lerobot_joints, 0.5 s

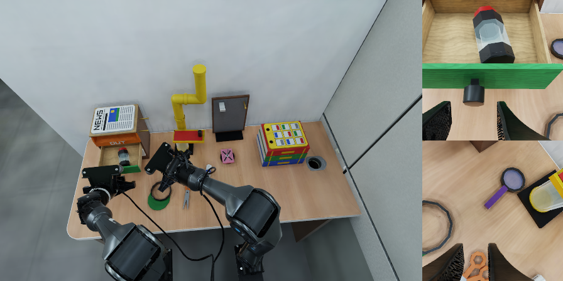R joints 44 90 -59 -18 38 5, 287 93 128, 45 21 -87, 75 -62 24, 23. L joints 48 72 -33 -57 37 89, 265 294 128, 70 3 -71, 5 -100 0, 41. Camera -118 -34 916, 55 -2 -83, -7 -100 -2
{"right_j1.pos": 43.9, "right_j2.pos": 90.2, "right_j3.pos": -59.2, "right_j4.pos": -17.8, "right_j5.pos": 37.6, "right_j6.pos": 5.4, "right_grip.pos": 23, "left_j1.pos": 48.5, "left_j2.pos": 72.3, "left_j3.pos": -33.1, "left_j4.pos": -56.9, "left_j5.pos": 37.0, "left_j6.pos": 88.7, "left_grip.pos": 41}

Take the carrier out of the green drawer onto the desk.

{"right_j1.pos": 43.9, "right_j2.pos": 90.2, "right_j3.pos": -59.2, "right_j4.pos": -17.8, "right_j5.pos": 37.6, "right_j6.pos": 5.4, "right_grip.pos": 23, "left_j1.pos": 38.0, "left_j2.pos": 69.0, "left_j3.pos": -49.2, "left_j4.pos": -29.0, "left_j5.pos": 43.9, "left_j6.pos": 47.5, "left_grip.pos": 49}
